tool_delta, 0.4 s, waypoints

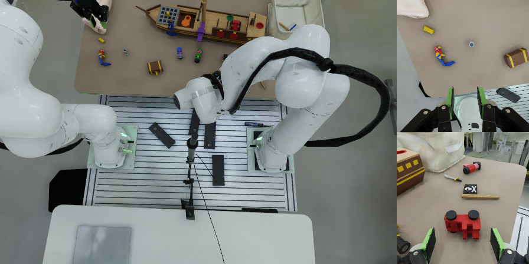R 199 970 501, 82 34 47, 49 2 -87, 84. L -389 751 639, 0 100 0, 98 0 -20, 38. Camera 1003, 1 97 25, 100 -1 0

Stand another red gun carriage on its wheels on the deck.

R491499524500500500500 L500500500500500500500
